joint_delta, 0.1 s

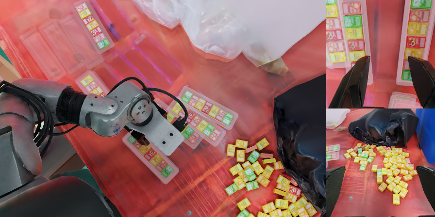R joints 46 -16 12 -47 4 1 6, 166 -139 171, 93 18 -32, 19 -98 2, 82. L joints -24 43 -34 -25 22 62 -65, 209 120 49, 10 -30 -95, -96 -29 -1, 45. Camera 165 7 933, 10 17 -98, 87 -50 0

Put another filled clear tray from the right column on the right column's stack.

L474507523566481470488501
